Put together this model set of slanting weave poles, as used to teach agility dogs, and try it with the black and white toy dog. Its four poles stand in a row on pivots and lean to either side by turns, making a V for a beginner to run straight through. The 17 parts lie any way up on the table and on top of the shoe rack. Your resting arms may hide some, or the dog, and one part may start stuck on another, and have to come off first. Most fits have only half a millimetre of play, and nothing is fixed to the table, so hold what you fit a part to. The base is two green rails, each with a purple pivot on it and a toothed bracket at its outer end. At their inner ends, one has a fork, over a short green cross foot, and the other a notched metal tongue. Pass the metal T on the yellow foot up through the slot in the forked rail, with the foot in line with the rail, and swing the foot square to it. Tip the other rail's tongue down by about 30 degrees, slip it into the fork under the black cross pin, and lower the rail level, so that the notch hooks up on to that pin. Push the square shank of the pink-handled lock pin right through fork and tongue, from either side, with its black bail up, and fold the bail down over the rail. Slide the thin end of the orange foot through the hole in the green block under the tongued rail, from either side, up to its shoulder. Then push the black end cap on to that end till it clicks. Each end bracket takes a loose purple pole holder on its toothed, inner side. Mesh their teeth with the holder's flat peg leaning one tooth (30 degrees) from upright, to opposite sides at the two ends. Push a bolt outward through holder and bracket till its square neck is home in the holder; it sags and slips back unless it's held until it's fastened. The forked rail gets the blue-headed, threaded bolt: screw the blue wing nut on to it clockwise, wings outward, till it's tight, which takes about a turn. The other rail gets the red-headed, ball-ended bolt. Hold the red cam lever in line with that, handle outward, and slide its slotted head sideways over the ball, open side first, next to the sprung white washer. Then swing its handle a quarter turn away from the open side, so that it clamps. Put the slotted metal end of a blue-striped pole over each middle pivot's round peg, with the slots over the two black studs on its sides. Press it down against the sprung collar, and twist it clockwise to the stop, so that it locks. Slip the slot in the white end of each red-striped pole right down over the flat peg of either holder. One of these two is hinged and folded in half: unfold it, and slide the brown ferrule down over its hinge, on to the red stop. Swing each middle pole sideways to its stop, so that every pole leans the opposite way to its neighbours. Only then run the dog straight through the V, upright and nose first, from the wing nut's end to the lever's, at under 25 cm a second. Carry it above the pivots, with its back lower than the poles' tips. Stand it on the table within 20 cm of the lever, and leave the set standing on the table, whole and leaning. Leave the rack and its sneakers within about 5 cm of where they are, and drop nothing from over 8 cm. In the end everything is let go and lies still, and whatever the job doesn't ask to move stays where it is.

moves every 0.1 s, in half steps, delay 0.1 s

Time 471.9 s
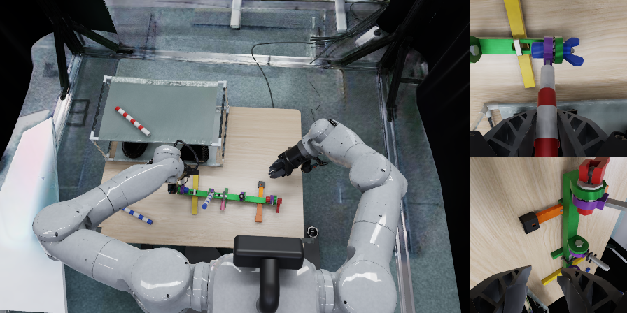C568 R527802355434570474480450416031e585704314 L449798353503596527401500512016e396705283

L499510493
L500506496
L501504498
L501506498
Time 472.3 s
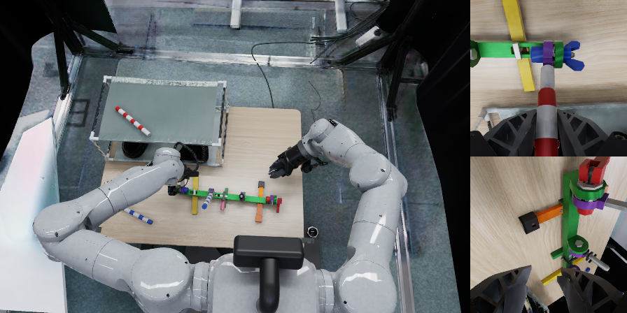C568 R527802355434570474480450416031e585704314 L449799353503596527401500512016e396705283

L499504497
hold
hold
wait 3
L500500500500498500516
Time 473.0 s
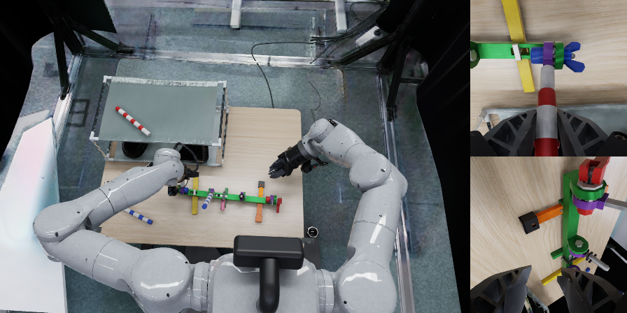C568 R527802355434570474480450416031e585704314 L449799352503596527401500512016e396705283

L500500500500498500516
L500500500500500500512
hold
hold
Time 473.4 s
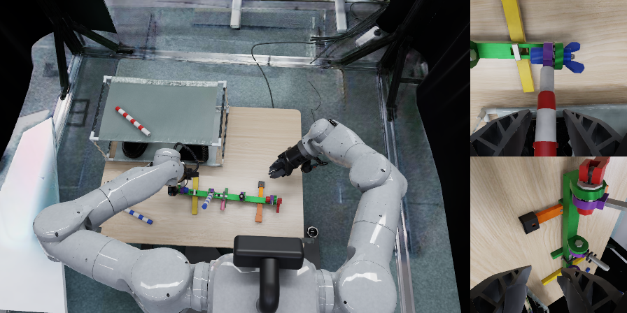C568 R527802355434570474480450416031e585704314 L449799352503596527401500511030e395705282

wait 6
L502498501516500498500
L502496501532500497500
L503500488535500494500
L504500486535502494500
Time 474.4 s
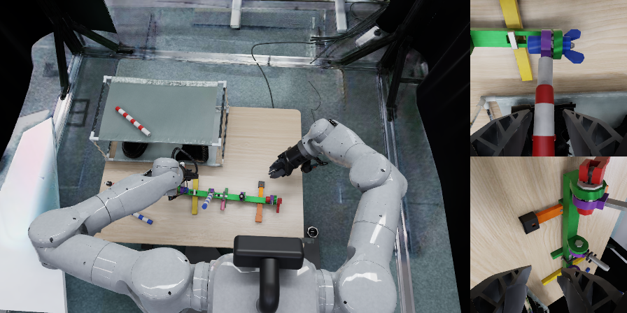C568 R527802355434570474480450416031e585704314 L449798354504589545401499511030e393704277

L502500486535502496500
L501500487535500496500
L501500487535500496500
L501502487535500496500
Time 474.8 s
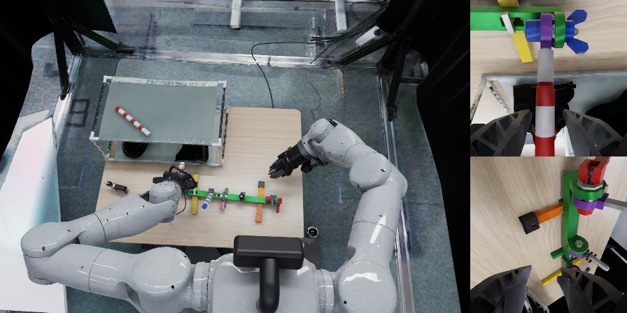C568 R527802355434570474480450416031e585704314 L449796354507572569401499512030e391704271

L501504487533500495500
L499504488533500495500
L498504490535500496500
L498506490535500496500
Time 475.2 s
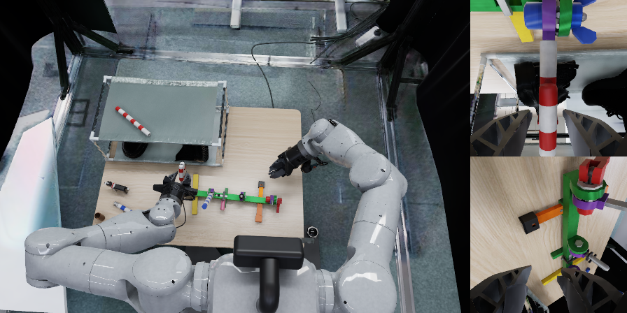C568 R527802355434570474480450416031e585704314 L450794353510550586401500512030e392708270

L498506490535500496500
L495506491535500496500
L495506491535500496500e518552504
L494504493534500497500e520556500
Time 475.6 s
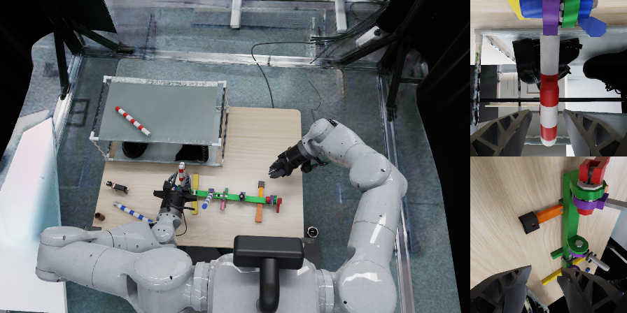C568 R527802355434570474480450416031e585704314 L450793352513525596401500513030e394715272

L495506498520498498500
L496508498
hold
L498498504
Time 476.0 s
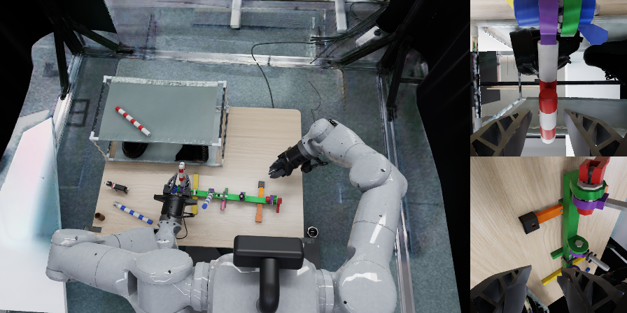C568 R527802355434570474480450416031e585704314 L449794351513516598401500513030e396720272

L498498504
L498498504
L498498504
L498498504
L498498504
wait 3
L500502504493500501500
L500502509486500503500
L502498510484502502500
L502496505491502500500
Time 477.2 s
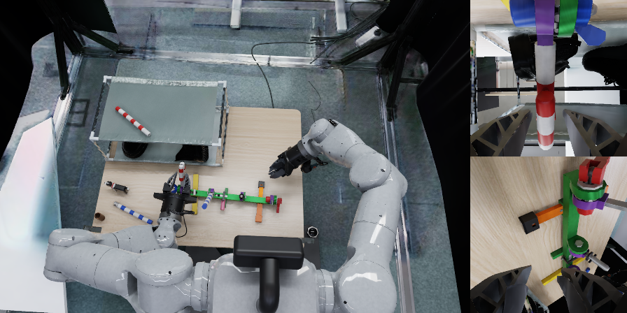C568 R527802355434570474480450416031e585704314 L449795353512524596401500513030e396718272

L502496501
hold
hold
L501500498500500500477
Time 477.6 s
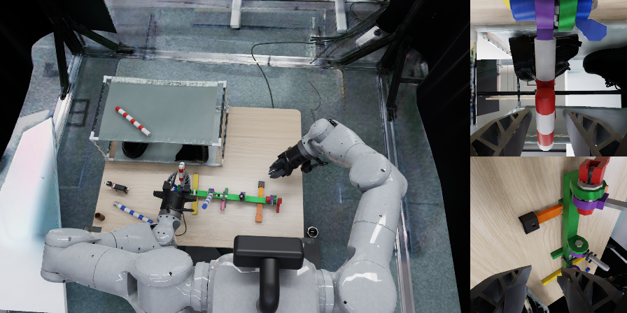C568 R527802355434570474480450416031e585704314 L449794354512525596401500513030e395717272

L501500498500500500477
L501500498500500500488
L501502498500500500492
L501502498500500500492
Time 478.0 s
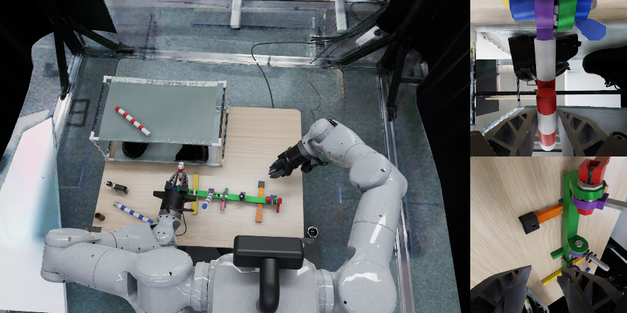C568 R527802355434570474480450416031e585704314 L449794354512525596401500513016e395717272

L503500497500500500492
L503500497
L501502498
hold
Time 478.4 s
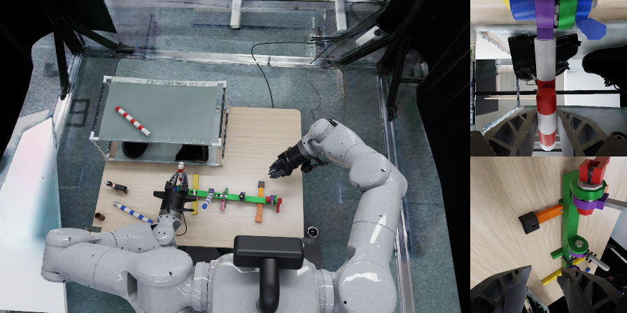C568 R527802355434570474480450416031e585704314 L449794354512524596401500512016e395716272

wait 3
L502498495484500502490
L501494492470500504490
L502490490463500504490
L501488492463500504490
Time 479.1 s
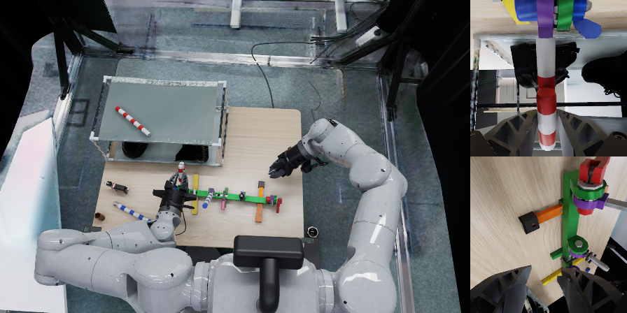C568 R527802355434570474480450416031e585704314 L449794353511541591401500512016e392710269

L501488492463500504490
L501486492465500504490
L502486495465500504490
L502486496465500504490
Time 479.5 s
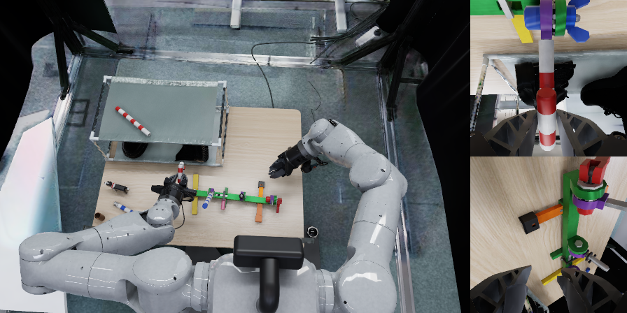C568 R527802355434570474480450416031e585704314 L449792351509564577401499512016e390703266

L502484496465500504490
L502484496465500504490
L501484498463500504490
L502484501465500504490
